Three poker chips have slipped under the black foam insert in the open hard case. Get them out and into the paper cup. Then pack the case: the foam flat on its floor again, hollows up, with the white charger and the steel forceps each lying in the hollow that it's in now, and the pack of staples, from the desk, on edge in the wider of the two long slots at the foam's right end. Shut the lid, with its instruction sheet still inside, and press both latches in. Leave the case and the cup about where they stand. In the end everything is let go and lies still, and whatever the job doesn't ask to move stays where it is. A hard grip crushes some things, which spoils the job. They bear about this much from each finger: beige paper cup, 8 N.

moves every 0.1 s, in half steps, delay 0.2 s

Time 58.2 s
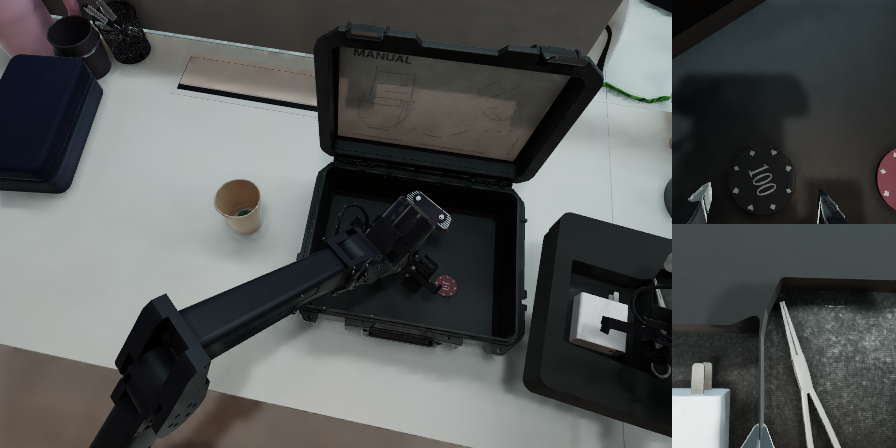C565 R596647281514587546596500471001 L531690323539584538570500429053

L499516504
L501518504
L500514502
L498508500500500500495
L498506498498500500495
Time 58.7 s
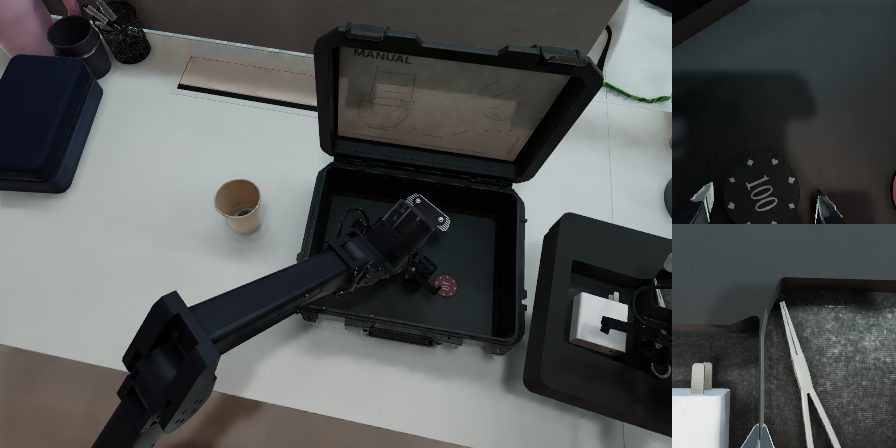C565 R596647281514587546596500471001 L531693324539584538570500429053

L496506499498500500495
L495506497498502500495
L497506496498502500495
L497506494496500503495
L497506494496500503495
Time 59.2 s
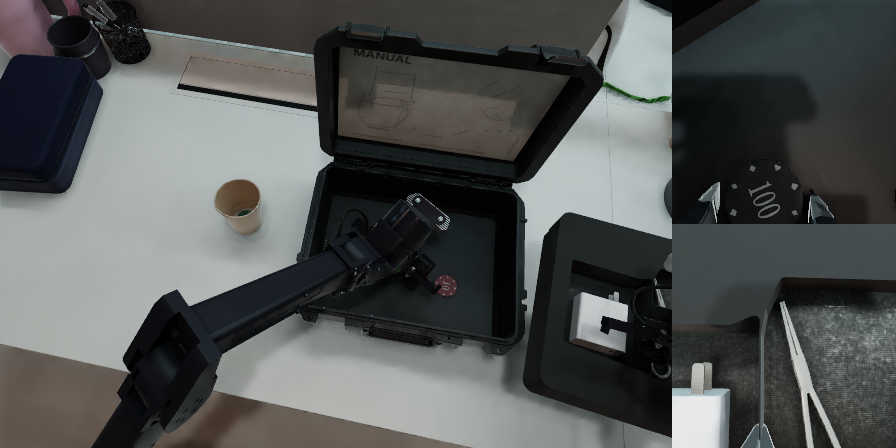C565 R596647281514587546596500471001 L532694325540583539570500429044

L497506494496500503495
L499504496498502500495
L499504496498502500495
L499504496498500500495
L499504496498500500495
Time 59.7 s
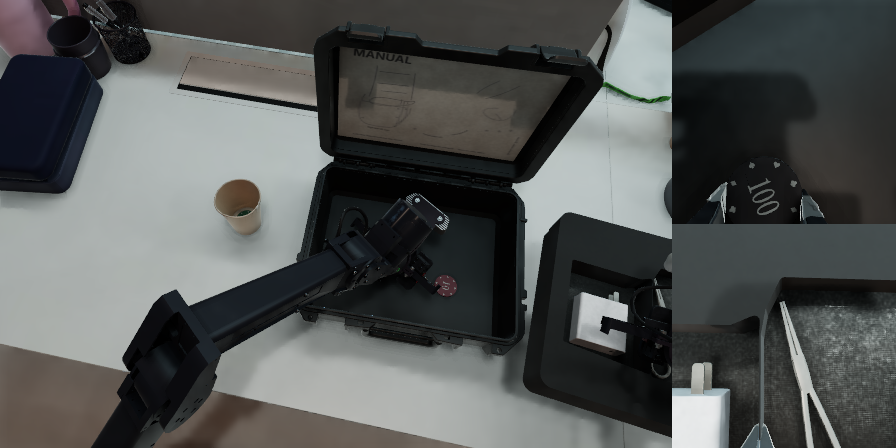C565 R596647281514587546596500471001 L531694324539584539570500429037

L500504498498500500495
L500504498498502500508
L499502496
L499502496
L500504498
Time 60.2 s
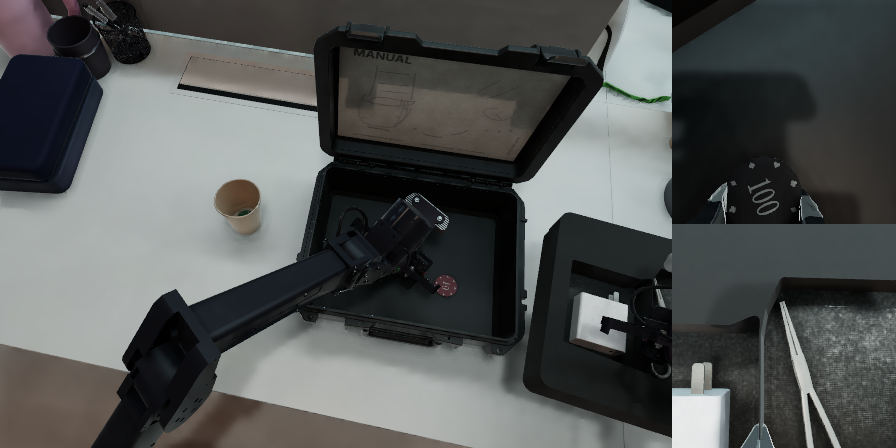C565 R596647281514587546596500471001 L531694324539584538570500429037

L500502498
hold
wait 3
L497474494
L495448493
L489426496
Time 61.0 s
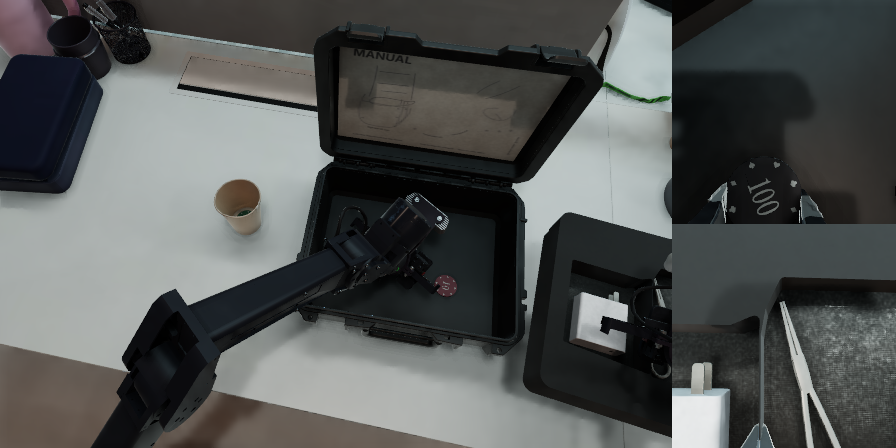C565 R596647281514587546596500471001 L531694324539584537570499428037

L491402508509496496500
L478398522511496494500
L464410527509496496500
L447428532508496499500
L440436537508496501500
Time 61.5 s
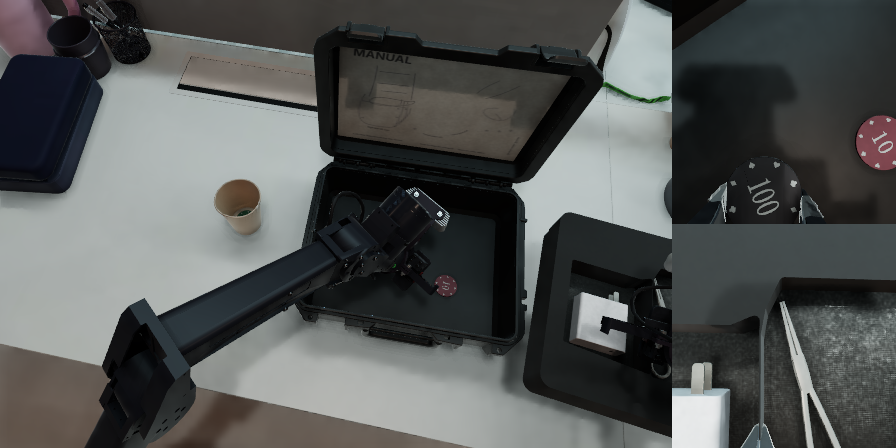C565 R596647281514587546596500471001 L526681320538587532568497427037

L437438536508498499500
L437444534508500501500
L437446534508500501500
L437448534506500501500
L435454532507500503500
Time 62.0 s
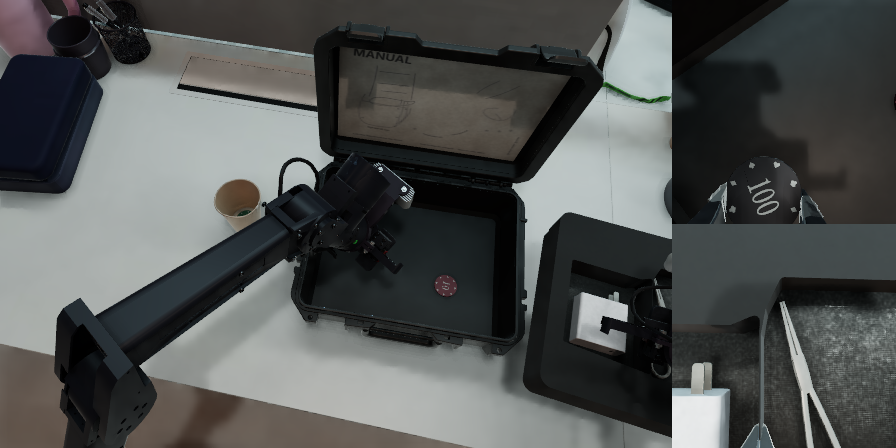C565 R596647281514587546596500471001 L511673324535589529569497427037

L433456532507500503500
L433456532507502503500
L430462531505502505500
L431464533505502505500
L431464533505504505500
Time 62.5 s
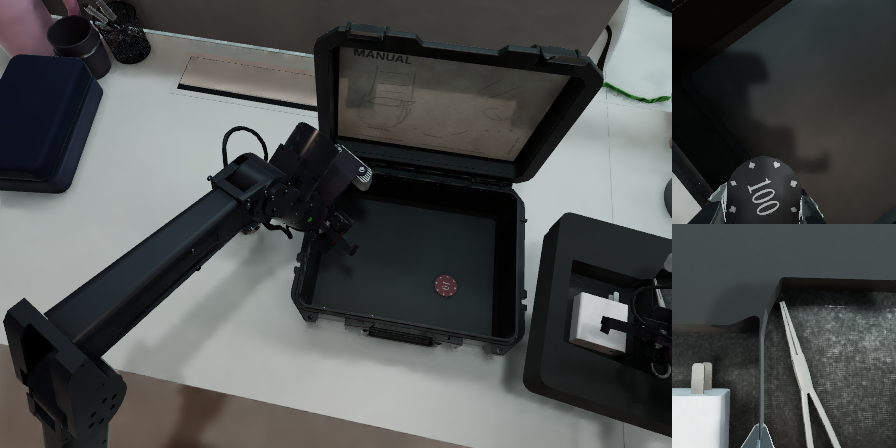C565 R596647281514587546596500471001 L494669328531592524568496426037

L429464533503504508500
L428466531504504509500
L428474531502504510500
L428482529500502512500
L454484525503502508500
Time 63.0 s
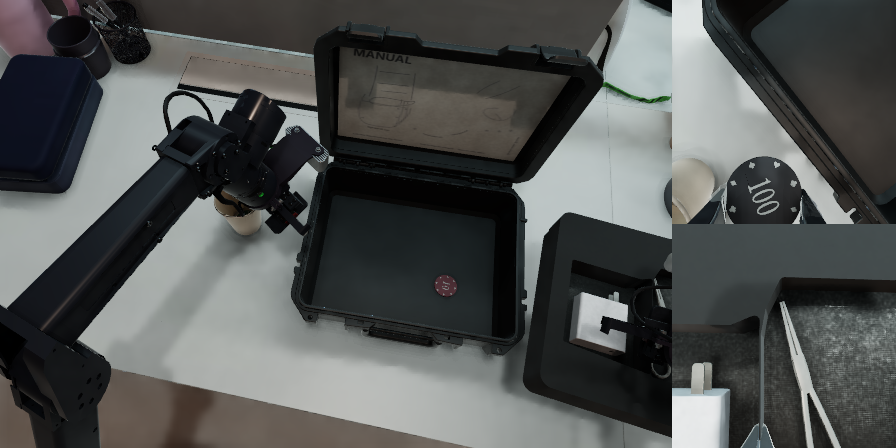C565 R596647281514587546596500471001 L478664332527595518566496425037

L460484524503502508500
L458482526503502508500
L452484525504500509500
L465486520505500507500
L473486519505500507500
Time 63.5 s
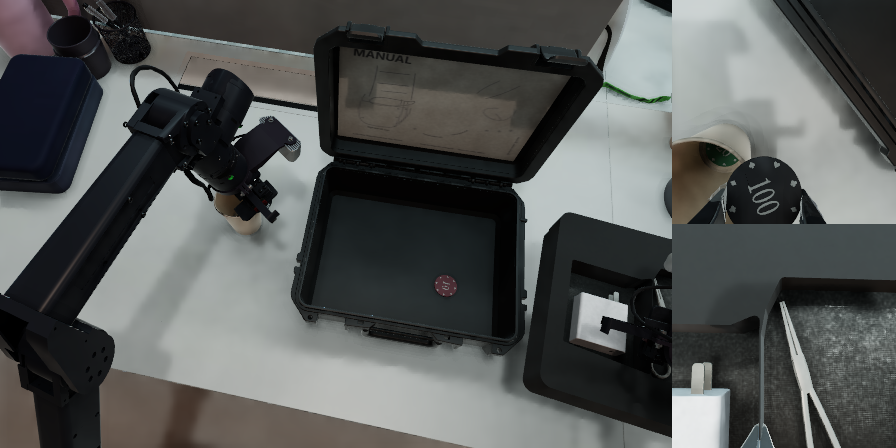C565 R596647281514587546596500471001 L467663335522597512565495424037

L473486521507500507500
L469486522507500507500
L470486524507500507500
L473486521507500507500
L475488519507500507500
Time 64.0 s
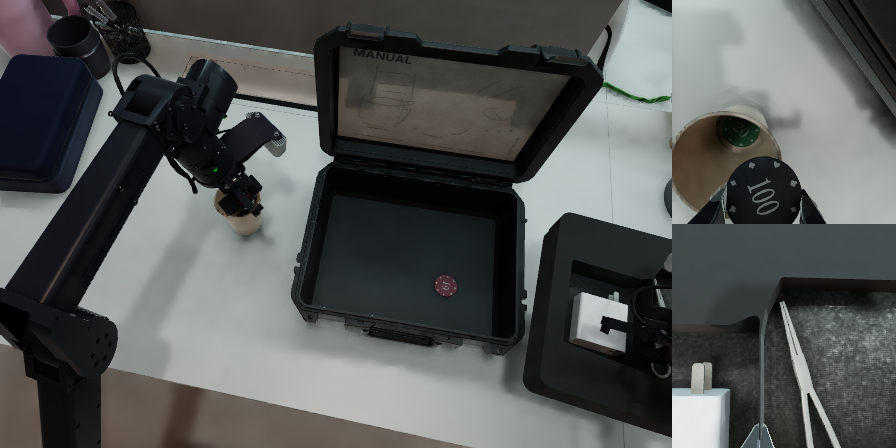C565 R596647281514587546596500471001 L463662336520598509564494423037

L475486521507500507500
L475488521509500506500
L481490518509498506500
L487488519509498506500
L489486518511498504500
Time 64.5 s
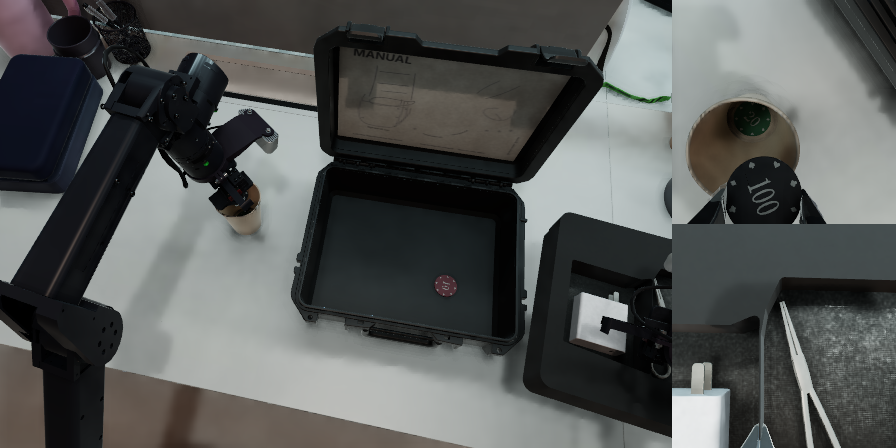C565 R596647281514587546596500471001 L460663336518598507564494423037

L489490516511498504500
L491488516511498504500
L491480520513498504500
L492484514511500502500
L495492507
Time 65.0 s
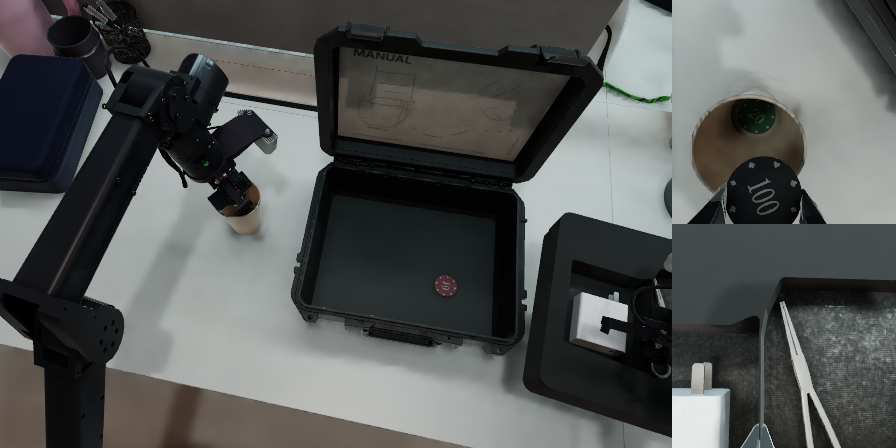C565 R596647281514587546596500471001 L459662338516598509564497423037

L497498505
hold
hold
hold
L498522502
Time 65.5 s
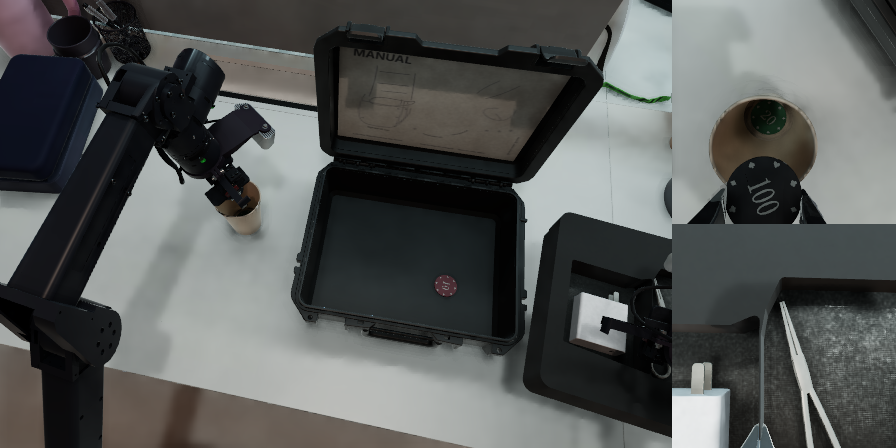C565 R596647281514587546596500471001 L459661338516598511564499423037

L499542504
L499534506
L504526509
L503524508
L505528505
L502518502
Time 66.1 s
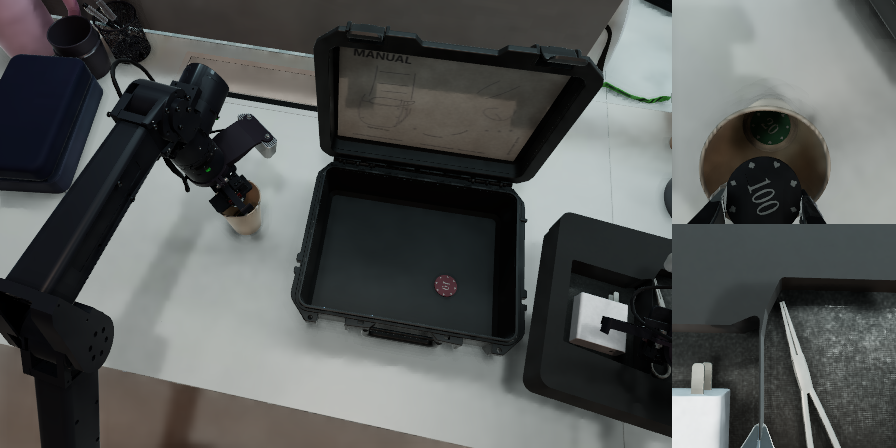C565 R596647281514587546596500471001 L458668339515598511564499423037

L504512501
L504510501
L504514501
L504516501
L504516501
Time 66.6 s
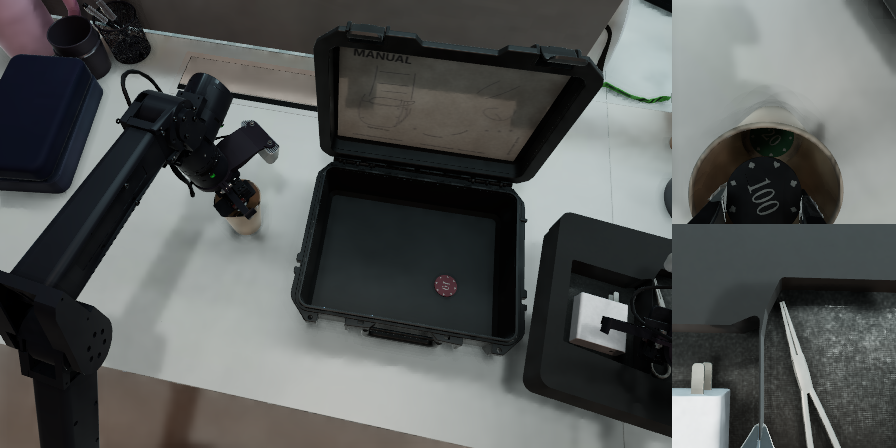C565 R596647281514587546596500471001 L459673340516598512564499423037

L504514501
L504510499
L504506497498500500514
L504504497498500500506
L504504497
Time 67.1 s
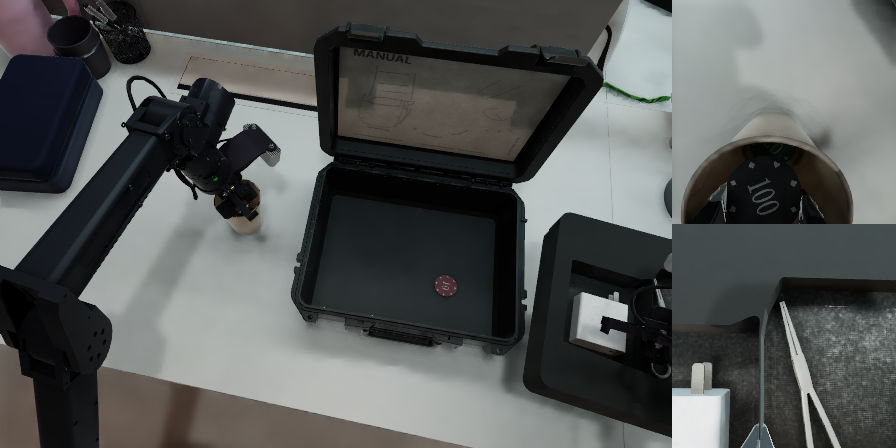C565 R596647281514587546596500471001 L459675341516598512564499423042

L502504498
L501506496
L501506496
L502504498
hold
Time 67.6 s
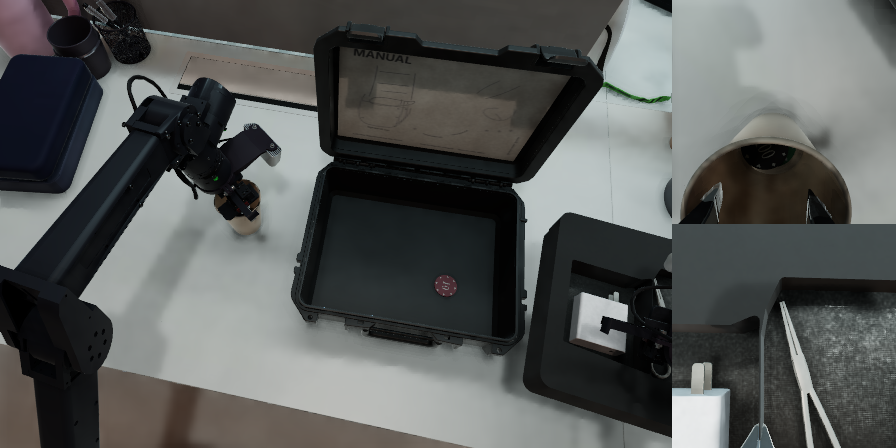C565 R596647281514587546596500471001 L459675340516598512564499423044

hold
hold
hold
L495470497
L490442492
L503434485503504495500
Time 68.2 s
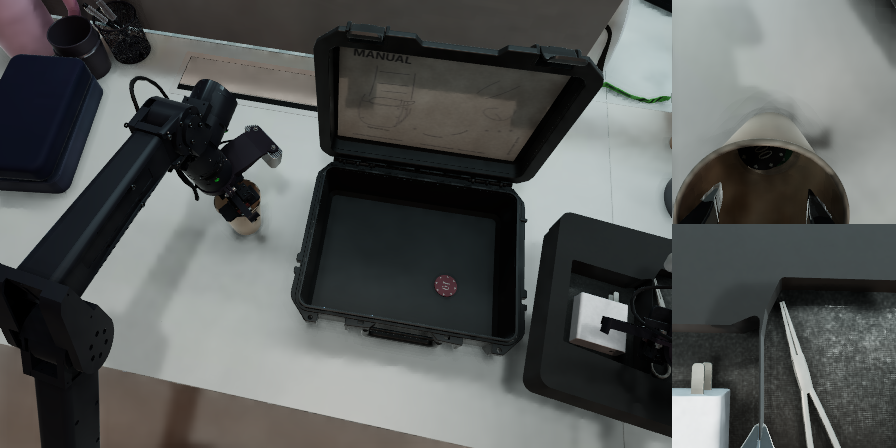C565 R596647281514587546596500471001 L459675340515598511564499423044

L518442476503510493500
L546462473506518487506
L568476472509526482506
L579488476511530480507
L580490480512530477500
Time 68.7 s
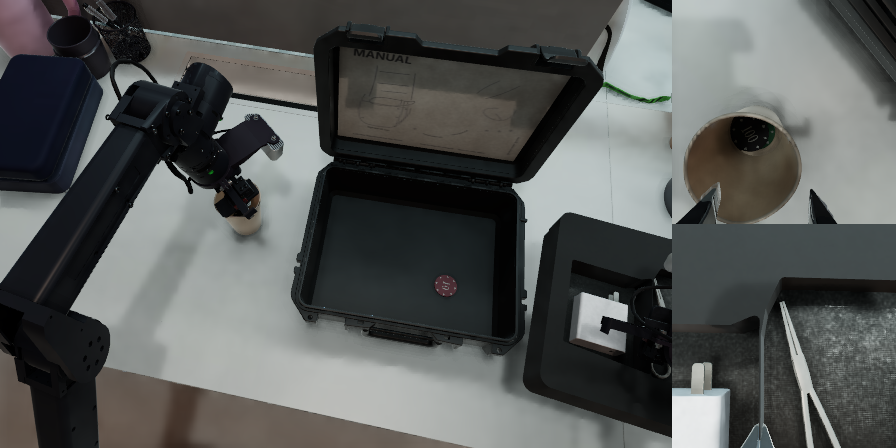C565 R596647281514587546596500471001 L464664336520597512558498419047

L578490480510530478505
L580492482510530476500
L580496480510532474500
L580498480508534474500
L580498482507536472500
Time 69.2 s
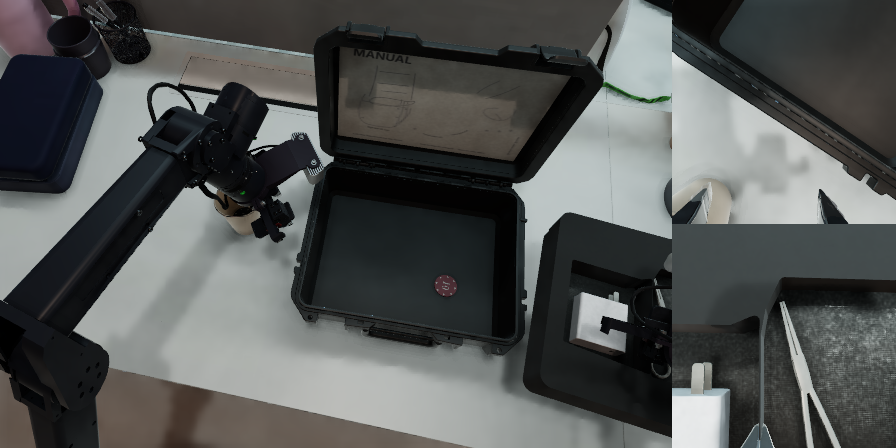C565 R596647281514587546596500471001 L481665330538592511537496407055

L582504481505538473500
L582514479503538473500
L579514478503538473500
L580510480503536473500
L580512480504536475500
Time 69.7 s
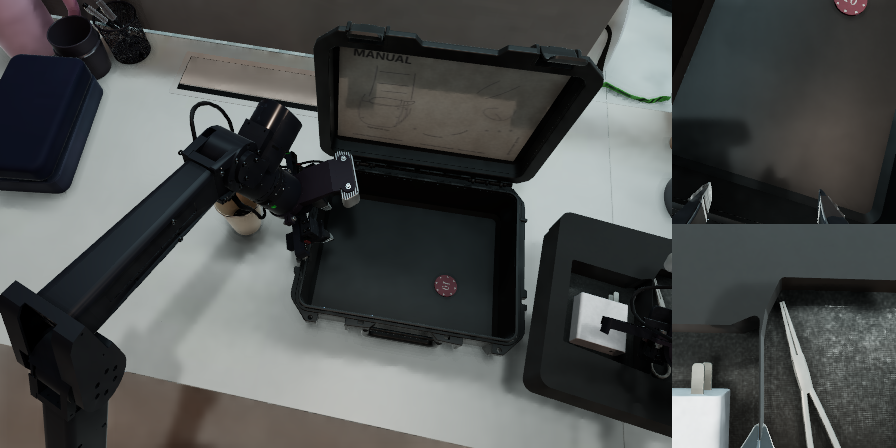C565 R596647281514587546596500471001 L501668325557582499507494400055

L577514478504532475500
L577514476502530475500
L575516478500526478500
L573518477500524480500
L570522473499520484500
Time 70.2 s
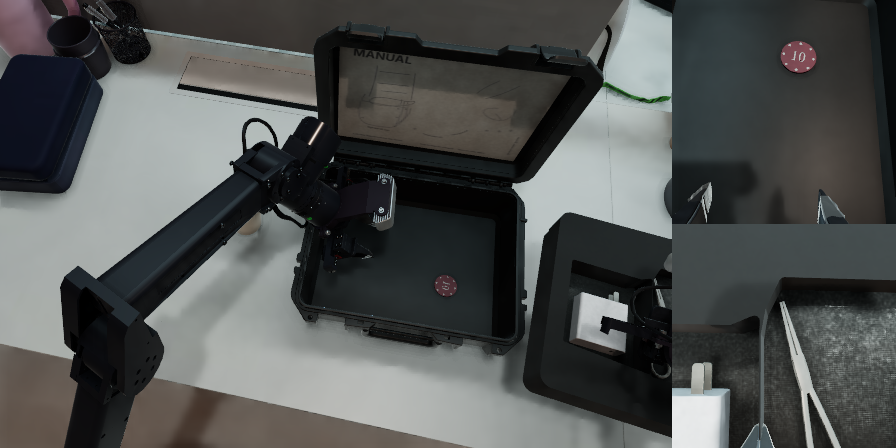C565 R596647281514587546596500471001 L516673320567573487485496401055

L570522473499516484500
L565520476499512486500
L555516480500510488500
L544510486498506488500
L527502491498504490500
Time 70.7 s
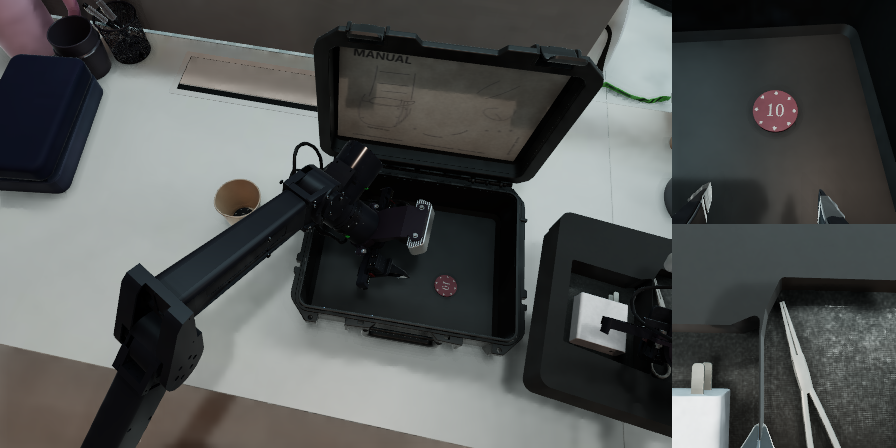C565 R596647281514587546596500471001 L533681314571567477471498404055

L523500494499504492500
L525502491499504492500
L526504487497504492500
L522502488497504494500
L519498493497504494500
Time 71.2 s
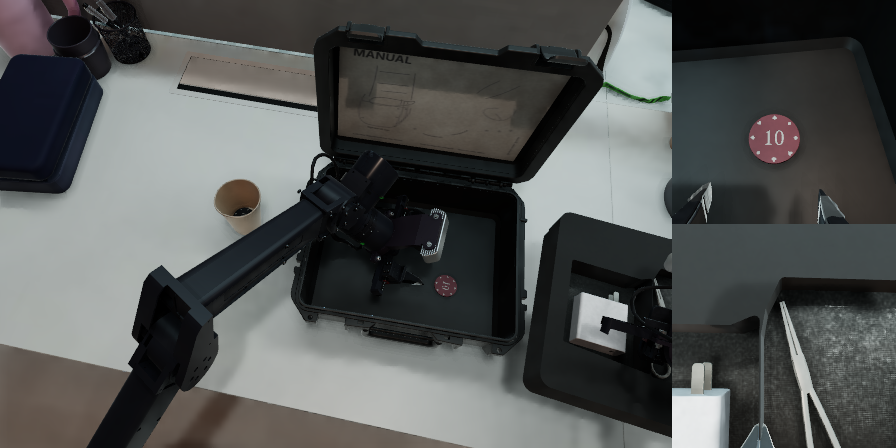C565 R596647281514587546596500471001 L538684312572565475469498405055

L517498495499504494500
L517500491497504494500
L518500489497504494500
L513496492497502494500
L509492494499502494500
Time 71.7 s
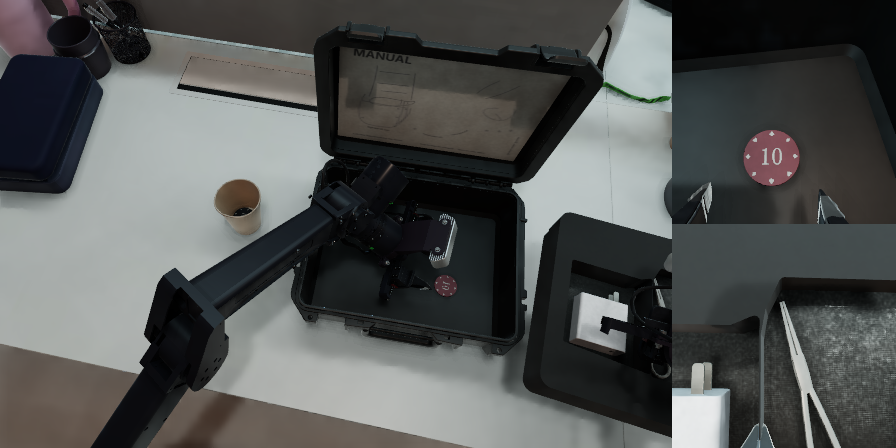C565 R596647281514587546596500471001 L541686311572564474468498405055

L506492497499502494500
L504492497499502494500
L504490497499502494500
L504488497
L504488499
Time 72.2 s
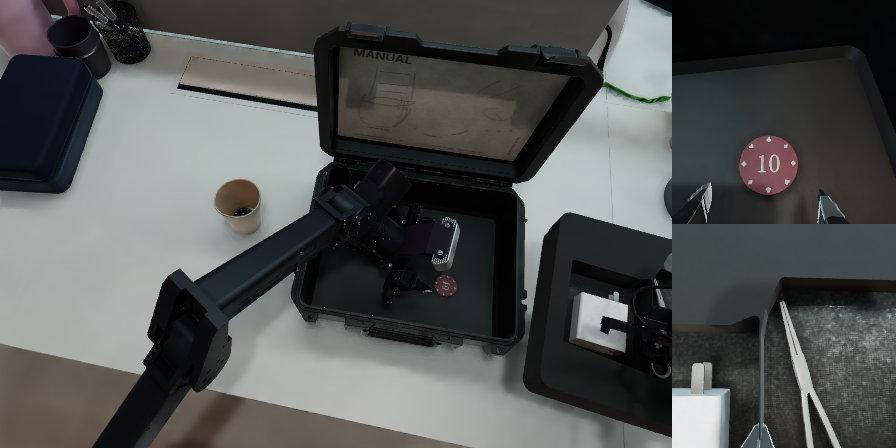C565 R596647281514587546596500471001 L542687311572564473467498406055

L502492500
L500494500
L500494502
hold
hold
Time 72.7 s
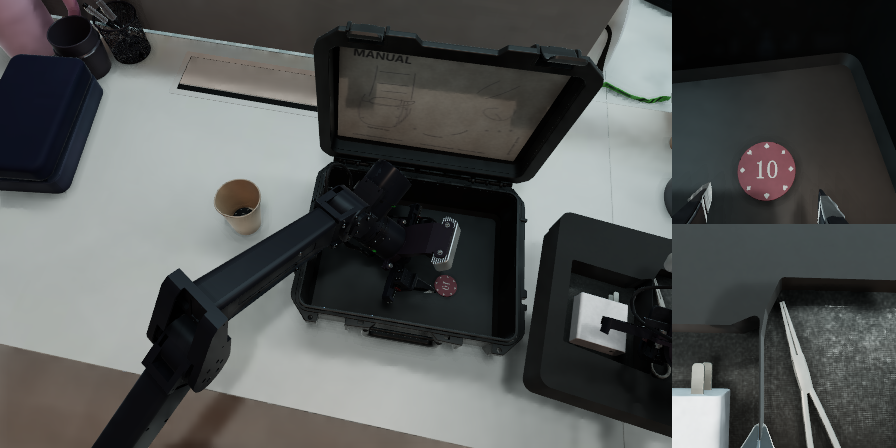C565 R596647281514587546596500471001 L542686311573562473467498406055

hold
hold
L506516497
L511528494
L513534494
L511530494
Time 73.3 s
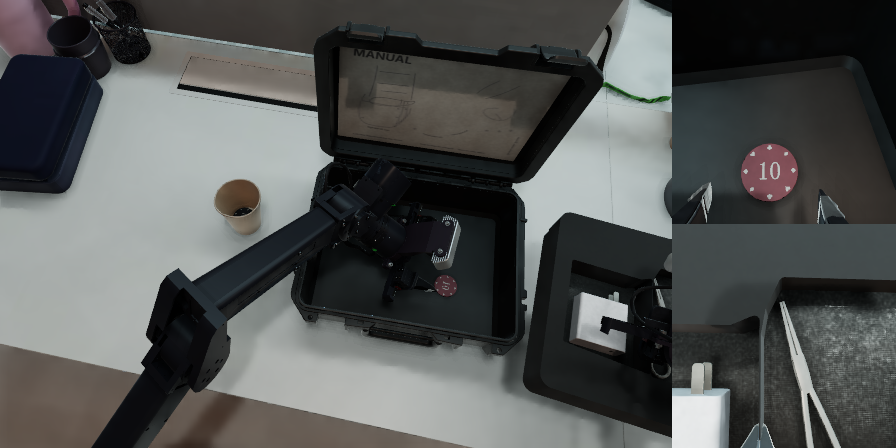C565 R596647281514587546596500471001 L543686311574562473467499406055

L508526497
L508524497
L509524496
L509528496
L508530497
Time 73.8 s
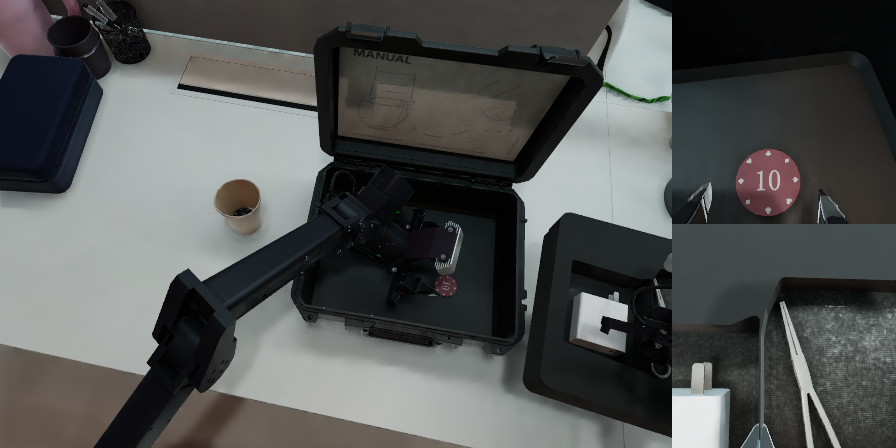C565 R596647281514587546596500471001 L545690310574561473467499406055

L506528497
L506520499
L504516499500500502495
L502514498501500504495
L500512500501500504495
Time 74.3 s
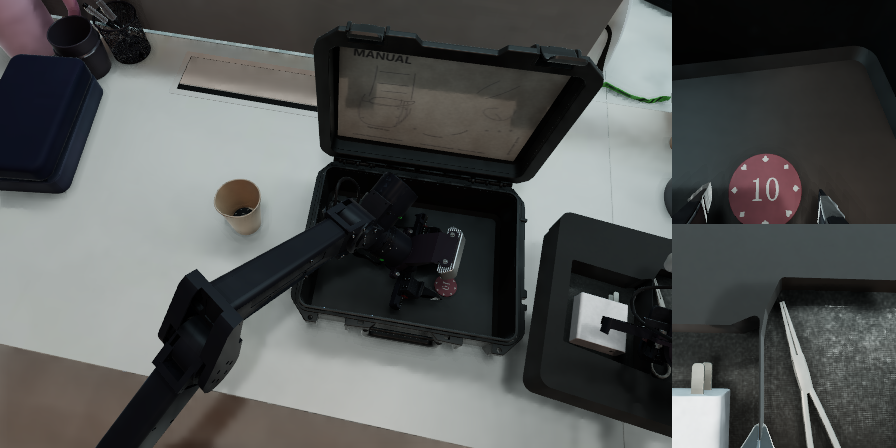C565 R596647281514587546596500471001 L546693309574561472466498406053

L500512500500500502495
L500514498500498502495
L500512498500498502495
L500508500501498504495
L498506498501500504495
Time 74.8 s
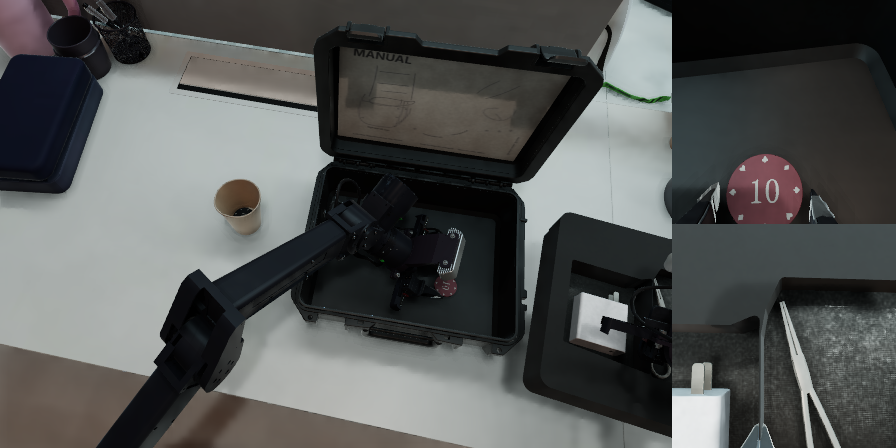C565 R596647281514587546596500471001 L546693310575561473466499406045

L498506498499500504495
L498506498498500502495
L498506498498500500495
L498506500500500500495
L498504498500500502495
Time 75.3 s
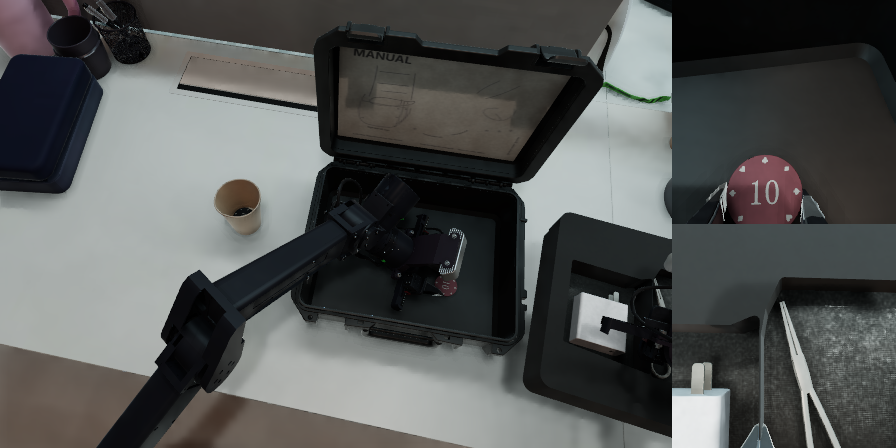C565 R596647281514587546596500471001 L546693310574562473467499406037

L498504498500500502495
L496504499498500502495
L496504499498500502508
L498504498
L498504500
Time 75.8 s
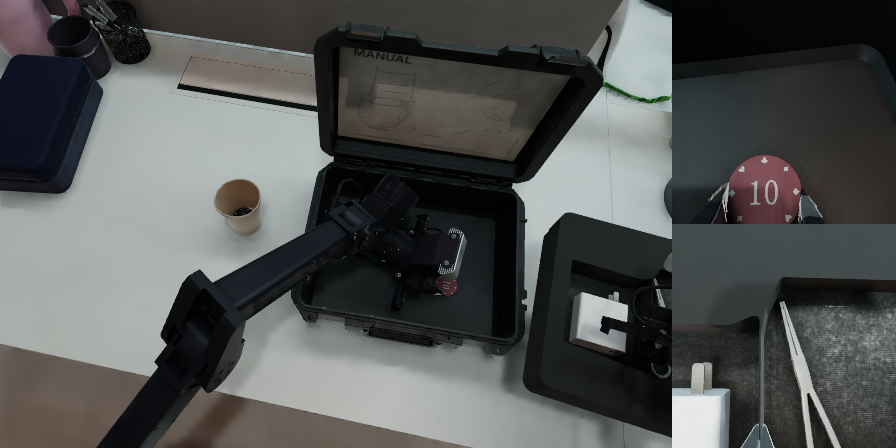C565 R596647281514587546596500471001 L546693310574561473466499406036

L498504500
hold
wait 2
L487476506
L475450510
L464430513500498500500
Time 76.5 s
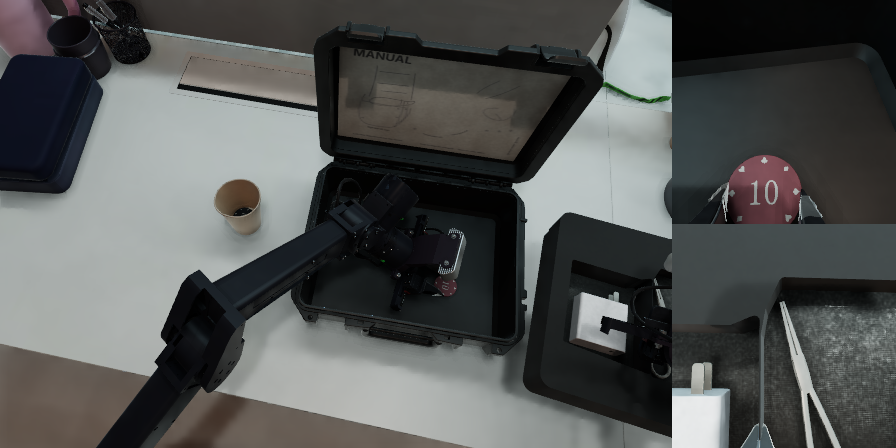C565 R596647281514587546596500471001 L546693309574562472466498406036

L465410520505498495500
L464406525507496493500
L456418524507494495500
L446432526506490497500
L442440529508486499500
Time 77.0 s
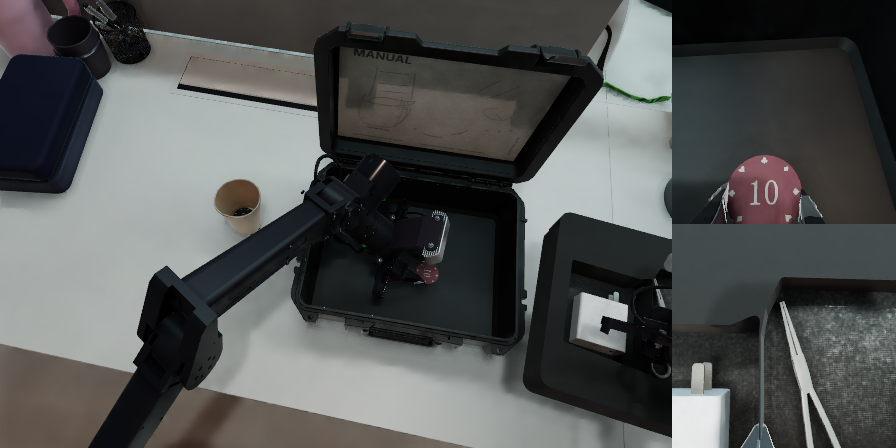C565 R596647281514587546596500471001 L536684312571566474471494405036

L441444531507482503500
L442444531507478505500
L442446529503474508500
L440448529504472509500
L440450529504470511500
